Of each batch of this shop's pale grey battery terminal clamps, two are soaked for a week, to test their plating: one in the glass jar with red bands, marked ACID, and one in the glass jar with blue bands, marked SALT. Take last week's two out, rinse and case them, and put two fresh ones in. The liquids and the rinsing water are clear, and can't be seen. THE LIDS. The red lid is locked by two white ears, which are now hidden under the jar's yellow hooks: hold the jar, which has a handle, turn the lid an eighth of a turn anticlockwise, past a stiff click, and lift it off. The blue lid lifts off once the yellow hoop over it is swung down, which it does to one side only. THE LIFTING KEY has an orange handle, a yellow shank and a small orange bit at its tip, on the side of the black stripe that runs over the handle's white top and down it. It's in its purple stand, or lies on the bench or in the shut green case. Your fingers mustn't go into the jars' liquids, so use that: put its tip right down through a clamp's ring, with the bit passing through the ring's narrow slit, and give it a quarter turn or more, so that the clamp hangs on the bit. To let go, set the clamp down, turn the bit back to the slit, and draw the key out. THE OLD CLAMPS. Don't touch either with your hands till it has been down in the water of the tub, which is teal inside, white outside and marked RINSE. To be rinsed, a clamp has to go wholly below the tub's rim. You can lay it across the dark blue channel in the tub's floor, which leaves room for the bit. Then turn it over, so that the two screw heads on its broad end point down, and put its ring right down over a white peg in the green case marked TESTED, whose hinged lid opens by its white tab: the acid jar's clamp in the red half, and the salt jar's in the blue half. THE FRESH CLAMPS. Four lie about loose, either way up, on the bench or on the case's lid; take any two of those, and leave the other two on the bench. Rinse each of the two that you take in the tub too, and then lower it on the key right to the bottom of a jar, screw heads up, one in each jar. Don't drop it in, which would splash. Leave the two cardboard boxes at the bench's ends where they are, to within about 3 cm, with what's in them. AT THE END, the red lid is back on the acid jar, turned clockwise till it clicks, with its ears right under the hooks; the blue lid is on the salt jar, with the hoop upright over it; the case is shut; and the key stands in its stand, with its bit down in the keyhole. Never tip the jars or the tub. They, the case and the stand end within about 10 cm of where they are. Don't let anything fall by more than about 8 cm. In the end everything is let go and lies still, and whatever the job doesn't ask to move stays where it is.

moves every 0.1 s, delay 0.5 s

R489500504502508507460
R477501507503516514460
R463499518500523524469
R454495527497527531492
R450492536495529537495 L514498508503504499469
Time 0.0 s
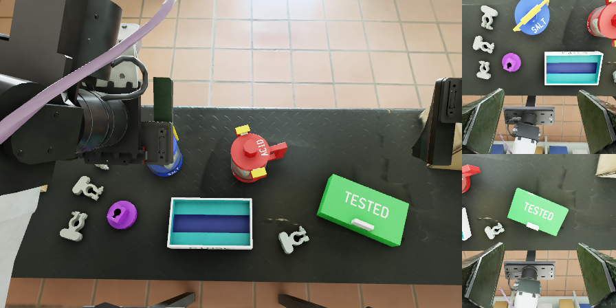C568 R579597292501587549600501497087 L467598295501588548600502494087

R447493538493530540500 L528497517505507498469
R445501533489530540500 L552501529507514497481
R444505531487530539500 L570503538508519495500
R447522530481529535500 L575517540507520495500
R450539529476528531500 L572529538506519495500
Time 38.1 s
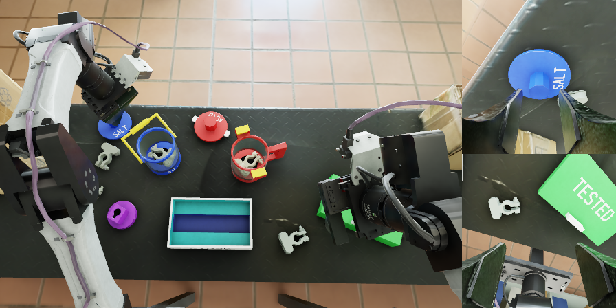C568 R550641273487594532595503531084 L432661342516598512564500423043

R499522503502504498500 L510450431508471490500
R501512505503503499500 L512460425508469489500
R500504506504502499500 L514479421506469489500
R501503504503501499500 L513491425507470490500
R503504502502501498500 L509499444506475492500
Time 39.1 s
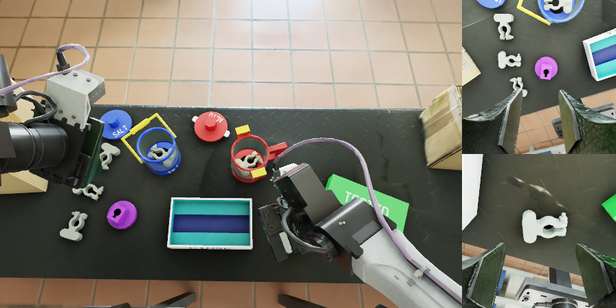C568 R535663269489597522594503534084 L444619290516588545593501464043

L495494505504494501500
L495494505503495501500
L495495504503496501500
L495496502502497501500
L496496501502498502500
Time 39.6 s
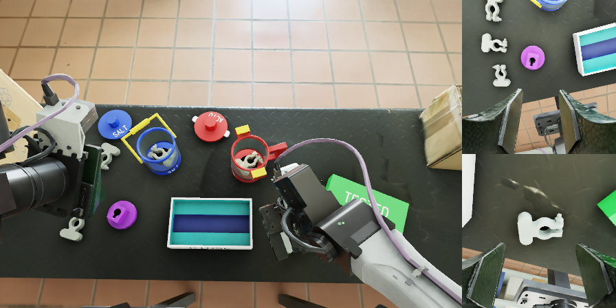C568 R536663269491597524594500533084 L445620285516587547596498472043

L497497500
L498497500
L498498500
hold
hold
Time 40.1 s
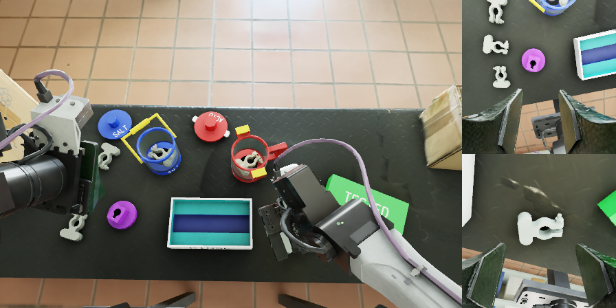C568 R536663269492597523594500533084 L444619286514586549597498476043

hold
hold
R499508502501500501500
R498516504502500502500
R498520504
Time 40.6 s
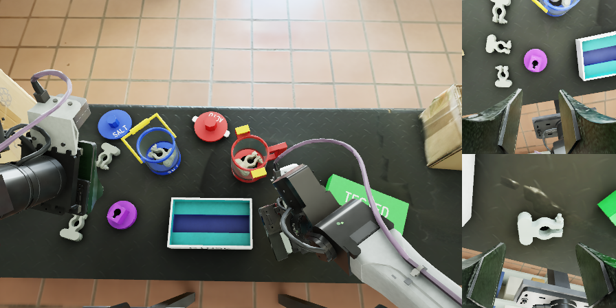C568 R536663269492597523594500533084 L444619286513586550597499476043

R498519506
R497515506502500502500
R498514505
R498509504
R498505504
R497501504
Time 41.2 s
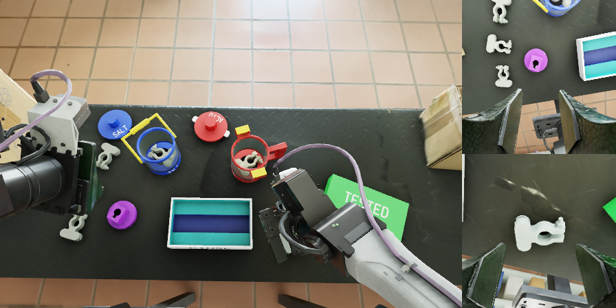C568 R537669268492597522594500533084 L443619286513586550597499476043

R498501503
R499501502
R500501502
hold
hold
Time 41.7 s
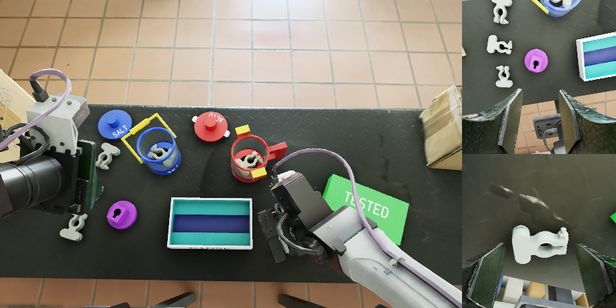C568 R536672269491597523594500533084 L443618286513585550597500476043

hold
hold
hold
hold
hold
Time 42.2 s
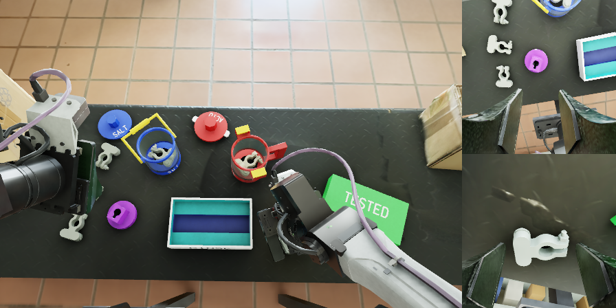C568 R536672270491597524594500533084 L443618286513585550597500476043

hold
R500500500499500499460 L514501496493494492510
R500500500499500499460 L527501492486488484510
R502489496498500498460 L544499493477483475506
R504477492496500498460 L557499493471480469500
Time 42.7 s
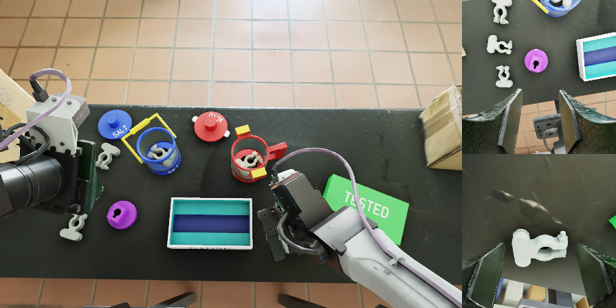C568 R536672270491597525594500533084 L443618286513585550597500476043

R498461493496499503460 L565497494467479466500
R491447496498498508460 L568496493465477464500
R484430503502499520490 L565495491465478466500
R482421506504500529490 L561494490466479467500
R481411510507501537490 L556491490469480469500
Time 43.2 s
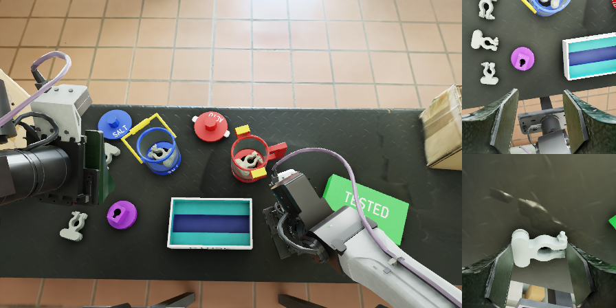C568 R537671269492597522594500534062 L454617289524589538597479490053

R476405512510500542490 L552488493471481471500
R473404515513499546490 L556485496470480469500
R472406517515498549490 L561485500467479466500
R474418517516498549490 L566486502464479463500
R474424519518498550490 L567489504462479462500
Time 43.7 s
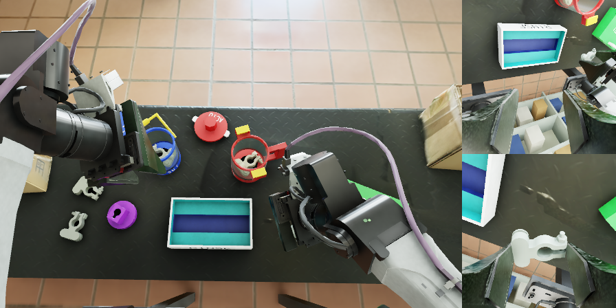C568 R533646275466589531592525530062 L474616291549585517582448522053

R475438516519497546490 L562492502463481464500
R478451511517496541490 L557492501465483467500
R480458508516496535490 L544492497471487473500
R483459508517497531490 L535489493478490478500
R486459507518497528490 L521485493487494484500
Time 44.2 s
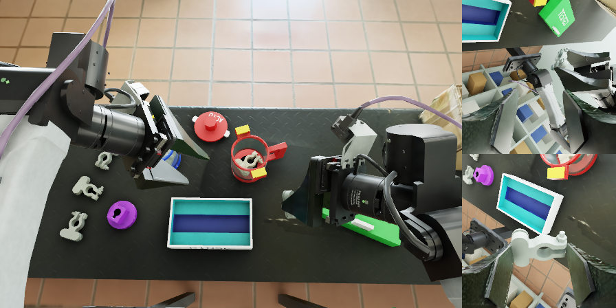C568 R529622283433558545573561530062 L493613291573568506555436554053

R489460506519498526490 L512485494492497489500
R491463505518498523490 L506488496494499492500
R492467504516498521490 L504493493494500494500
R493474503512498517490 L504495492495501495500
R493480501510498514490 L503496491495501495500
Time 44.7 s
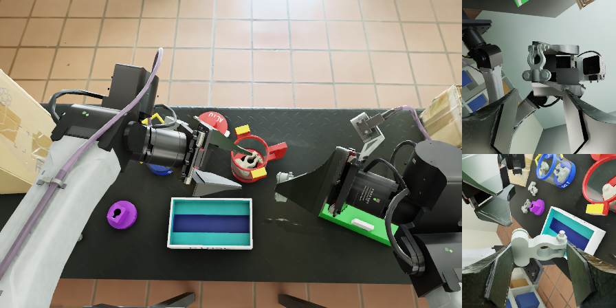C568 R524619287417521552542584534062 L509615291588548501528447580053

R495478499510498510490 L503497491496501496500
R496478498509499507490 L502498493497501498500
R497477498509499505490 L501498496
R497480497508499503490
R497484497507499502490
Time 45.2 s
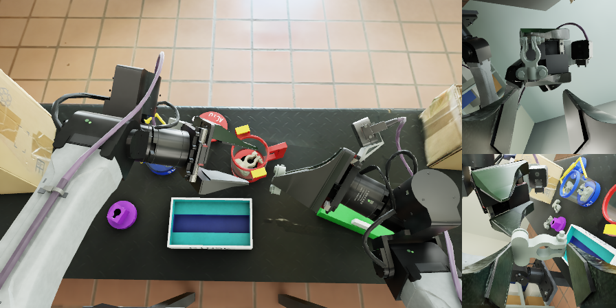C568 R523619289416502554526589538062 L510613291590544502524448582053

R497486497506499502490
R497487497505499502490
R498490498504499501490
R499493499503499501490
R500495499
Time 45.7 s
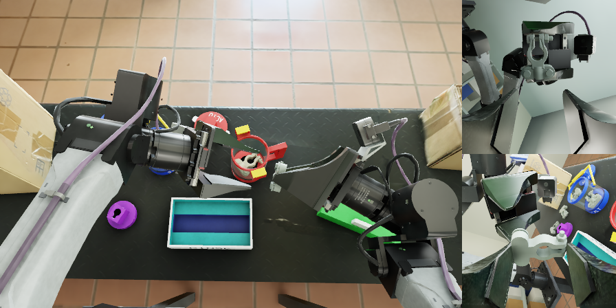C568 R522616289415496553522588541062 L510612289591542500524449583053

R500496499
hold
hold
hold
hold
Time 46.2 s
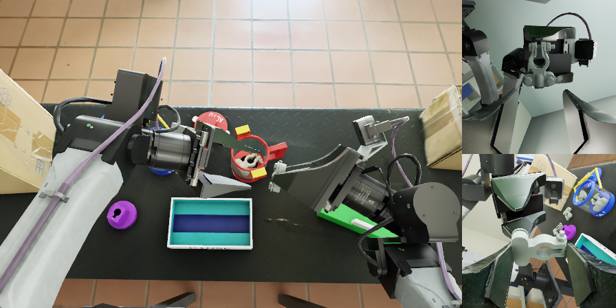C568 R522613289415493552520587545062 L510612289591542500524449583053

L507504503501499500500
L515506506
L520510504
L521512506
L517512508502497500500
L515508510503497500500
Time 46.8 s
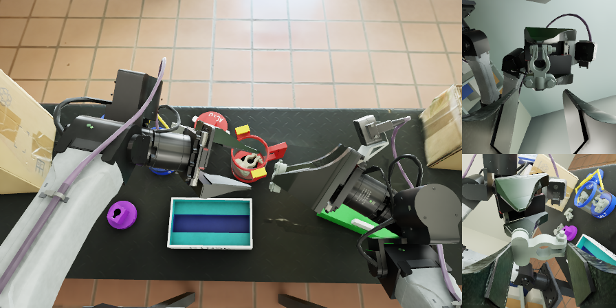C568 R522613288415492552520587545062 L511612289591542499524450583053

L513506510504497500500
L512507508503498500500
L509507507503498501500
L505505508502498501500
L503504509502497501500
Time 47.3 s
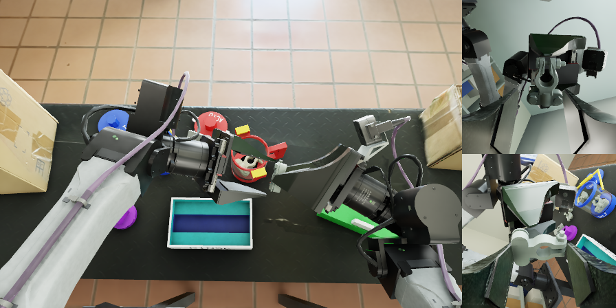C568 R522613288415492552520587545062 L518616287591542497525451584053

L502504508502498501500
L502504508503498501500
L502504508503498501500
L502504507
L501504505
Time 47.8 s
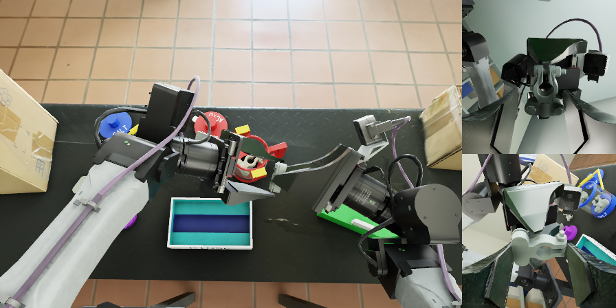C568 R522613288415492552520587545062 L520617287591542497525451583053

L501504502
L501504501
L500504500
L500503500
L500502500
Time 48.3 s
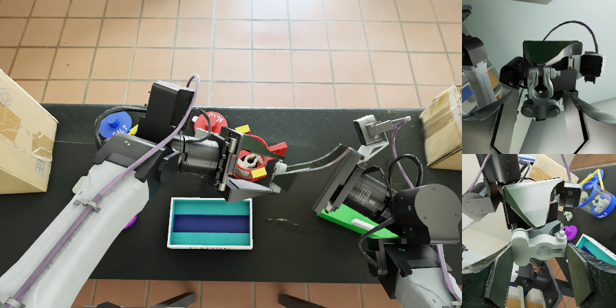C568 R522613288415492552520587545062 L521617289591542500524448582053

hold
hold
hold
hold
L500500500499500500460
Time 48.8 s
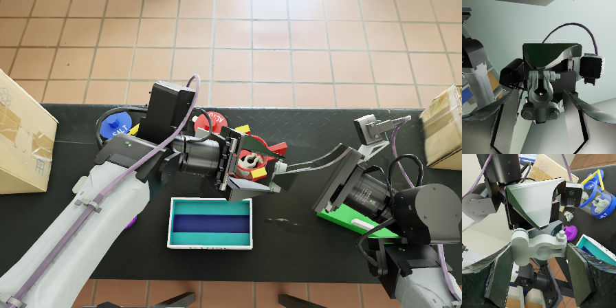C568 R522613289415492552520587546062 L521617289591542500524448582053

L500500500499500500460
L500500500499500500464
L500500500500500500473
L500500500500500500473
L500500500500500500472
R500500500500501500523
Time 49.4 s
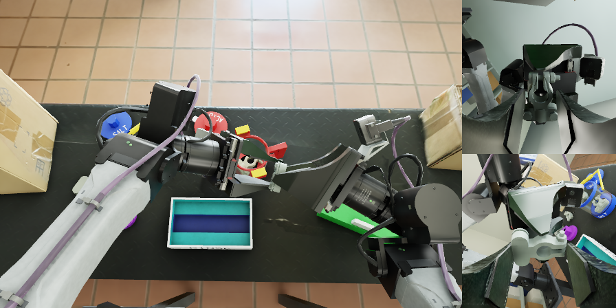C568 R522613288415493552520587545062 L521618289591542500524449582028

R500500500500500500523
R500500500500500500521
hold
R500503500 L500497499
R500503500 L500497499
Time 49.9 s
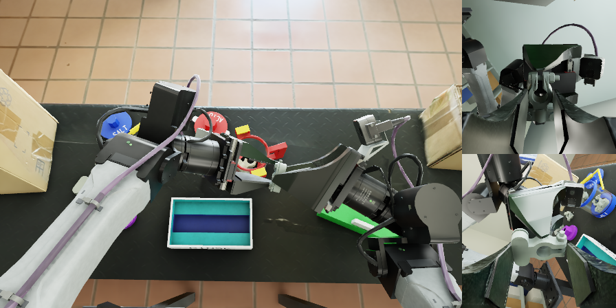C568 R522613288415493552520587545062 L521618289591542500524449583028

R500503500 L500498499
R509505492501499498500 L486498495501502502490
R518507484503497497500 L472498491502503505490
R526513482497499494500 L465504492509507513490
R528523482490500491500 L464506496518510519490
R522524485489500489500 L469516495526515527490
R517522489489499488500 L470530493528518534490
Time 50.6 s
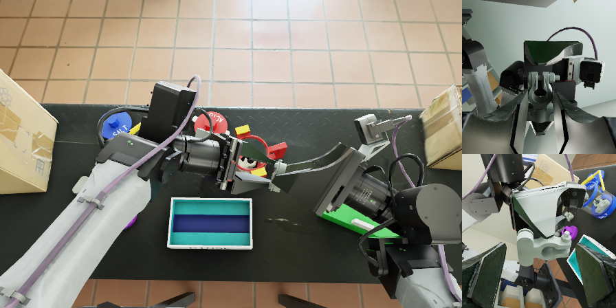C568 R522612288415492551520586546084 L521619289590543500525450583029

R513516492491499487500 L469539493528518539490
R513515491493499486500 L468540495530519541490
R515516490493499485500 L469537495531519541490
R516518489492500484500 L468533498533519541490
R519519488491500481500 L465530498534518541490
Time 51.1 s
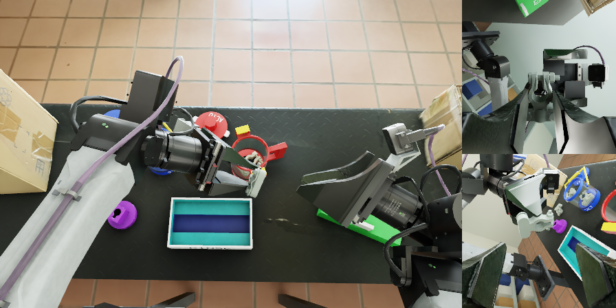C568 R533613285417503555532584543084 L509624289575566504548442566029

R521522487490501479500 L464530500535517542490
R529523488488503474500 L467528505536516540490
R536526488486504470500 L469526509537516538490
R546523488486505463500 L475524509534515533490
R552522486485505458500 L480523510532513527490
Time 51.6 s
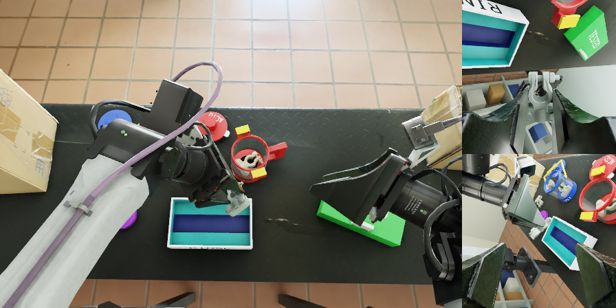C568 R539612284420519557548577542084 L502638284543589513582455535029

R556520484485505455500 L484522513524508519490
R559518483484506454500 L486521515517503513490
R556518484484506457500 L490508519513500507490
R553516485485506460500 L495500518511500504490
R541514487487504468500 L497496515509500503490
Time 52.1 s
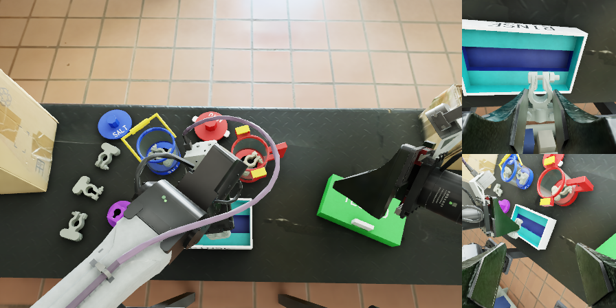C568 R554614286439551561577556530084 L495654277510593536599489501029

R531512489489502475500 L496496513508500503490
R520511491491501484500 L495497510507500504490
R513509493492500491500 L494497510506500504490
R507507494494500495500 L495497508505500503490
R504506495495499497500 L497497506504500502490
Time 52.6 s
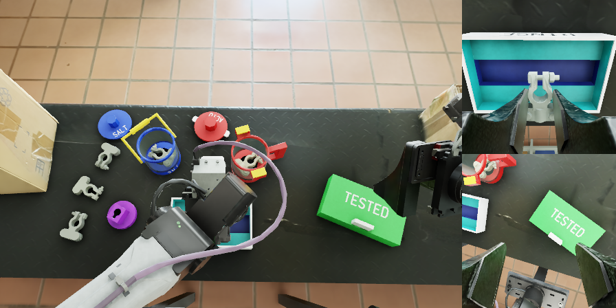C568 R572615284479579558598513518084 L492660278505590544600496497029

R502506495495499498500 L498498503
R501506495495499498500 L499498502
R501505496496499499500
R500503497
R500501498
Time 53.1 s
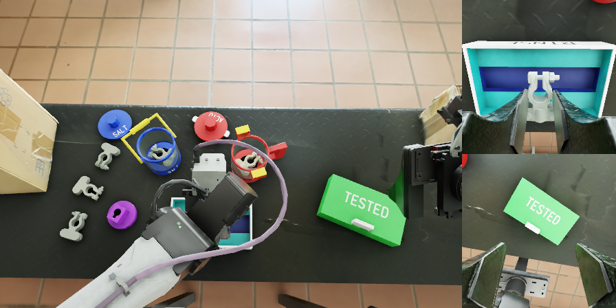C568 R577616283490583555599502515084 L491659280502587549600499497029

hold
hold
hold
hold
L503508501500501499490
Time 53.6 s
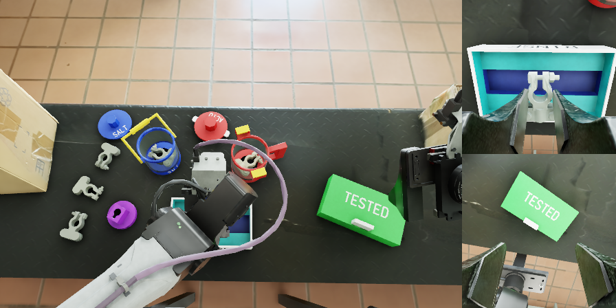C568 R577618282491585551599501516084 L491659281501587550600500497029

L506517503500502498490
L503523501499502499490
L501526498497502501490
L502520499497501501490
L503513499
L503508500
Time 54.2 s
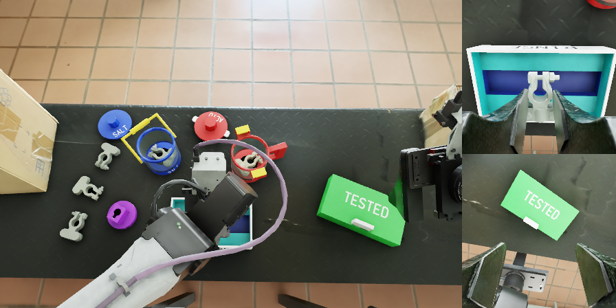C568 R577618282491586551599501517084 L491660281502586551600499497029

L502507499
L501508498
L500508497497501500490
L500507497497501500490
L500505497
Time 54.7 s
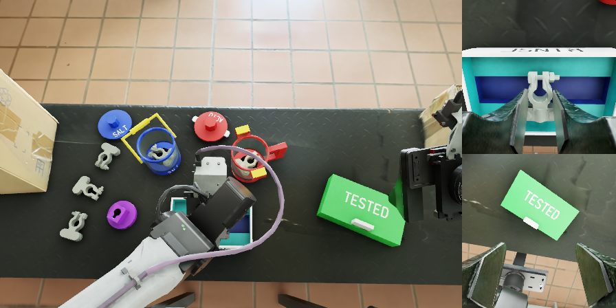C568 R577618282491586551599501517084 L491665281502586550600500496029

L501502499
hold
hold
hold
hold
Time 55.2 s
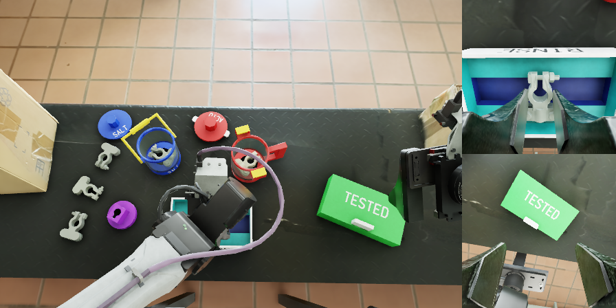C568 R577618282491586551599501517084 L491667280502587549600500495029

L499500500500500500520
L499500500500500500520
L500500500500500500518
hold
hold
hold
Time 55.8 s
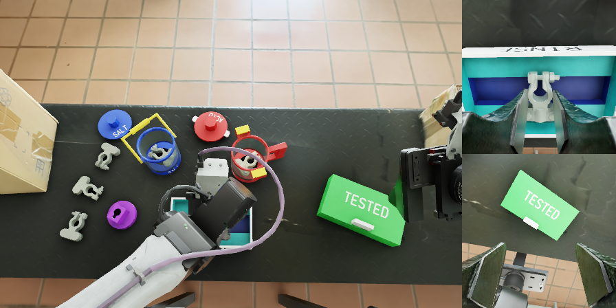C568 R577618282491586551599501517084 L492667280503587548600500494029

hold
L496489496498500502500
L493477493497500503500
L487463492496505504500
L484450494497510502500
L464447496499512500500
L445450494498514500500
L429459493499515500500
L427466492500517501500
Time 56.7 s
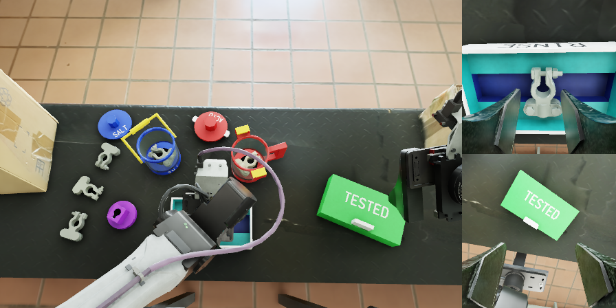C568 R577618282491586551599501517084 L491664279502589546600502493048

L429477493501519501500
L433485494501521501500
L433493498502521501500
L432496502505521502500
L433509504505520501500
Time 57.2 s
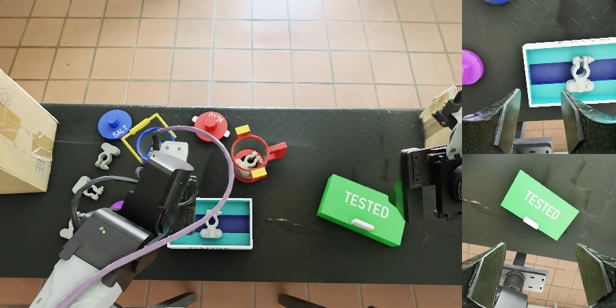C568 R577618282491586551599501517084 L464646282506587549599500489048

L433519504504518501500
L443524508505516501500
L449523512507513502500
L470520513508511502500
L486520511507509501500
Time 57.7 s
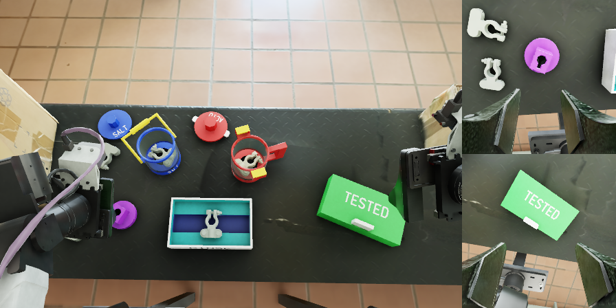C568 R577618282491586551599501517084 L430650278508589545599500483048

L497511509506506500500
L503507506504504499500
L502501505504502498500
L503499504503502498500
L504500502503501497500
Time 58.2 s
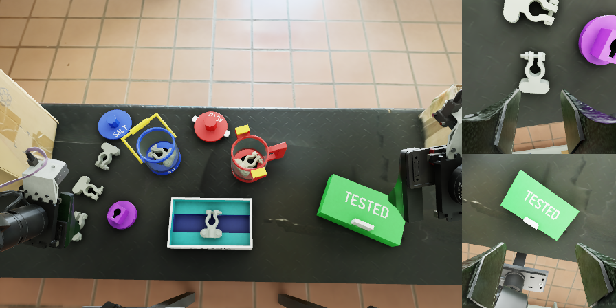C568 R577618282491586551599501517084 L415661278512589544597499475048

L505500502502501497500
L504500501
L503500501
L502500500
hold
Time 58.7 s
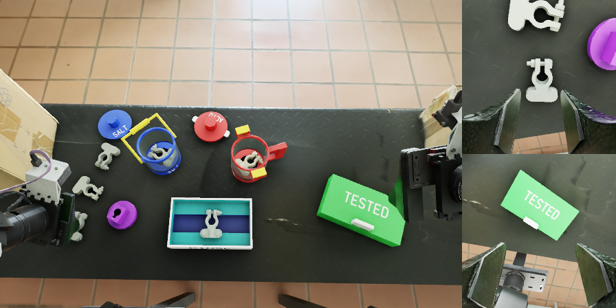C568 R577618282491586551599501517084 L415663279513588546596501472048

hold
hold
L499508500500500501500
L497516502
L497520503
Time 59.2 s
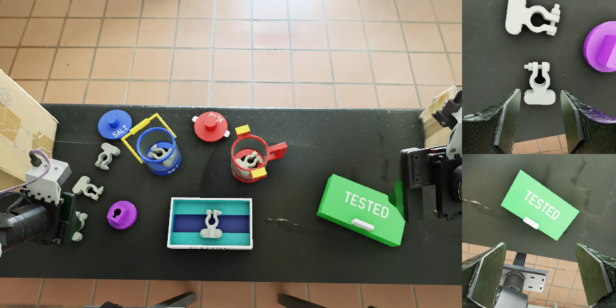C568 R577618282491586551599501517084 L415663280515587548596500471048

L496518505
L496514505502500503500
L497513505502500502500
L497509504
L497504504
L498500504
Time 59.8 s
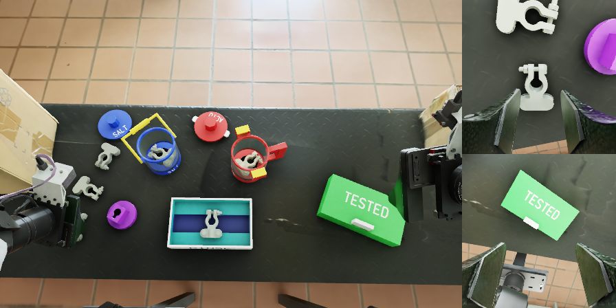C568 R577618282491586551599501517084 L416669279516587546596497471048

L498499504
L499499503
L499499503
L500500502
hold
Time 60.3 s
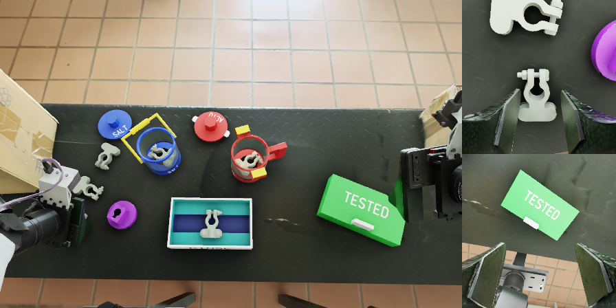C568 R577618282491586551599501517084 L416672280516587547596498471048

hold
hold
hold
R484497508504495508500 L500499500500500500460
R468493515509490515500 L500499500500500500460
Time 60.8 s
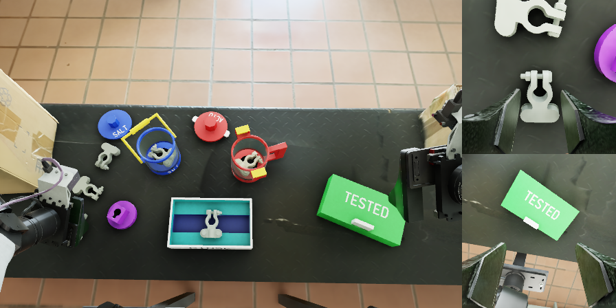C568 R577618282491586551599501517084 L415672280515587547596499471048

R448490522513484524500 L504489496498500499470
R434488525516480530500 L507478493496500497473
R426491524515477533500 L508464492496499496472
R423492521515476535500 L507450494496499497472
R427489520516477534500 L507436496497498497490
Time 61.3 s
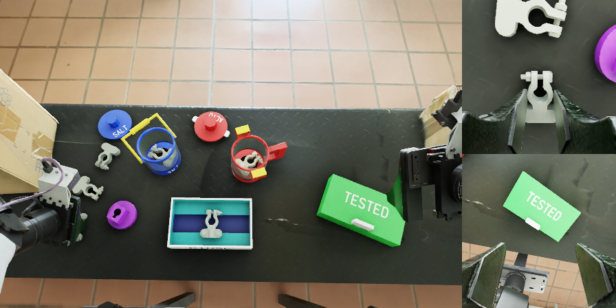C568 R574617283485583553598505520084 L415672280515587548596499471028

R432485519516478532500 L511429495495498495490
R437483518516480530500 L516422493494497493490
R440482516515480528500 L520418491492495491490
R446486513513482526500 L532418494491493485490
R452487512512483524500 L542420499489491481490
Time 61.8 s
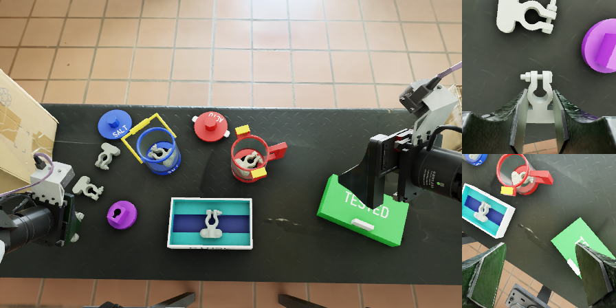C568 R549615292443560555581533548084 L416661280516587546596497472029

R458489510511485522500 L560437507485489471490
R462488509511486520500 L572454513481487464490
R465490507510488518500 L583474514477486458490
R468492505509489516500 L587482516475484455490
R473497503506491513500 L587486518475483454490
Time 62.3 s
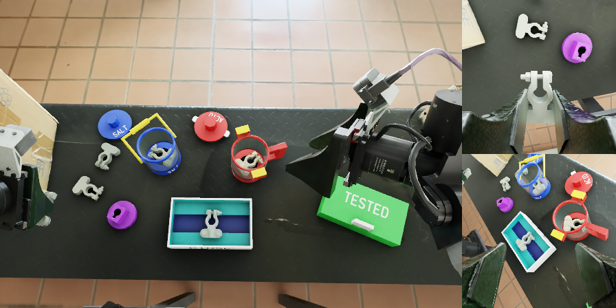C568 R525612298414526544551548571084 L421625285520586546597489477029

R478501501504492511500 L586484523476482455490
R487501499503495507500 L584483526477483456490
R494501497502498504500 L583485529477484456490
R498500497 L575488529478485458490
R499503496 L568488529480486461490
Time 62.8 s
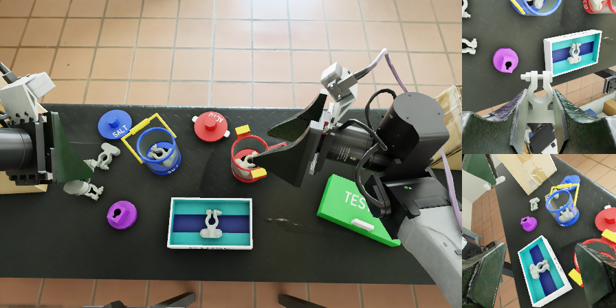C568 R512612301405505531530551581084 L451619295555578530582443496029

R499505496 L558485527484488466490
R499506496 L551482525487490469490
R499505497 L543478521491492473490
R499502498 L538477516493494476490
L531476510497496481490
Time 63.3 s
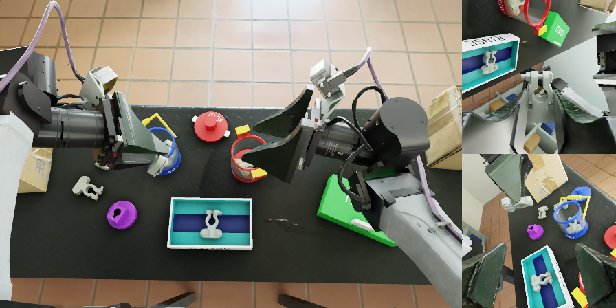C568 R510611302404500529525549583084 L481619302582553522547416529029

L525477505499498484490
L515477504502499489490
L508477503503500492490
L504478502505501495490
L503481499505502496490
